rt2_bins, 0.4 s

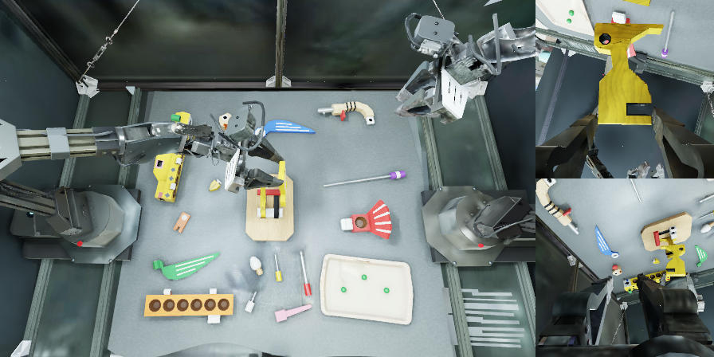R 172 -214 321, 8 53 -85, -94 32 12, 26. L 81 11 205, -15 -91 -38, 96 -5 -27, 49. Camera -146 29 828, 32 1 -95, 1 -100 0

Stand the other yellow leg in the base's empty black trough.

0 127 95 133 108 130 95 144 119 130 103 143 133 132 222
